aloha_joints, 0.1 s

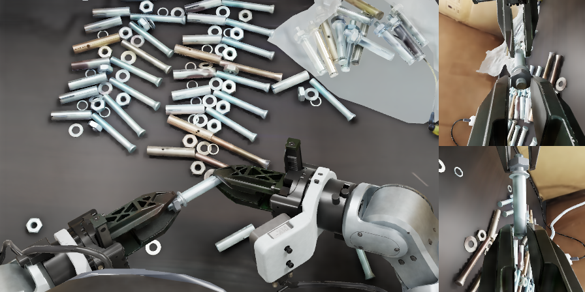R joints -30 -20 5 19 -35 -58 48, 267 -8 91, 23 91 -34, 52 18 84, 10. L joints 1 43 -18 -17 36 -25 -8, 232 46 99, 62 -77 -17, -42 -14 -89, 15. Camera 85 -19 759, 31 3 -95, 9 -100 0
[0.026, 0.749, -0.313, -0.302, 0.631, -0.444, -0.132, 0.18, -0.531, -0.343, 0.079, 0.329, -0.613, -1.004, 0.836, 0.13]

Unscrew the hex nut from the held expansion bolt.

[0.063, 0.702, -0.318, -0.329, 0.045, -0.284, -0.365, 0.00, -0.531, -0.343, 0.079, 0.331, -0.613, -1.004, 0.835, 0.00]
